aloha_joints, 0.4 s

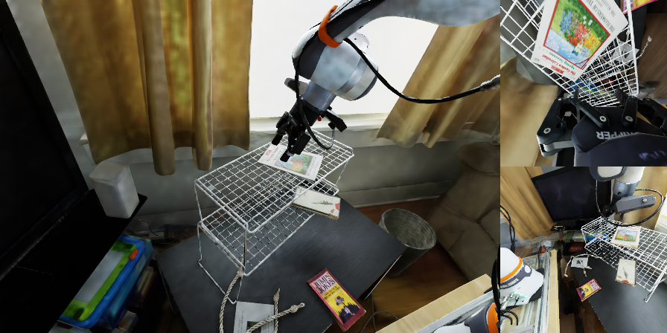R joints 10 12 -3 -126 39 138 -103, 559 144 464, 6 42 -90, -99 15 1, 84. Camera 47 461 868, 72 -32 -62, -36 -93 7
[0.180, 0.212, -0.046, -2.195, 0.683, 2.414, -1.805, 0.96]

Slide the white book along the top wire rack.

[0.176, 0.393, -0.042, -1.987, 0.655, 2.368, -1.840, 0.95]
